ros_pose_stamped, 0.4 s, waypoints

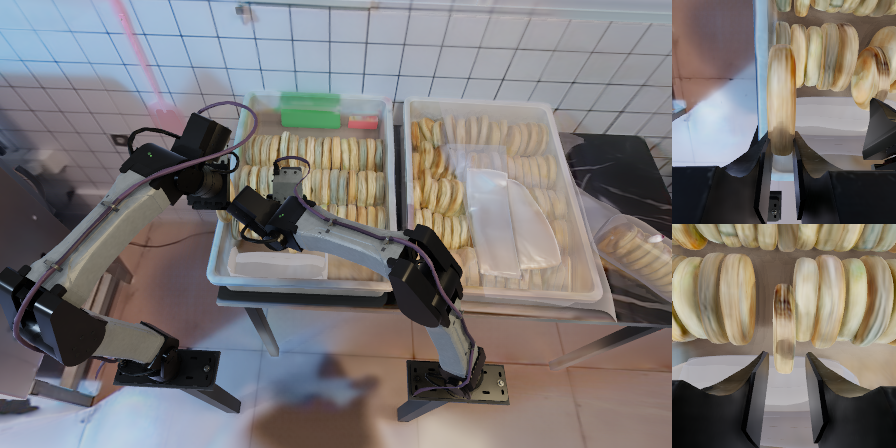R 296 65 124, 71 0 -70, 2 -100 2, 31. L 291 204 218, 52 1 -85, 1 -100 0, 16. Camera -159 -44 922, 51 1 -86, 4 -100 2
right_pose: {position: {x: 0.2963, y: 0.0647, z: 0.1244}, orientation: {x: 0.922, y: 0.013, z: 0.386, w: 0.007}}
right_gripper: {position: 0.0313}
left_pose: {position: {x: 0.2911, y: 0.2040, z: 0.2179}, orientation: {x: -0.962, y: -0.006, z: -0.272, w: 0.004}}
left_gripper: {position: 0.0165}

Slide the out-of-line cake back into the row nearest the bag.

right_pose: {position: {x: 0.2952, y: 0.0705, z: 0.1112}, orientation: {x: 0.923, y: 0.013, z: 0.385, w: 0.006}}
right_gripper: {position: 0.0311}
left_gripper: {position: 0.0137}
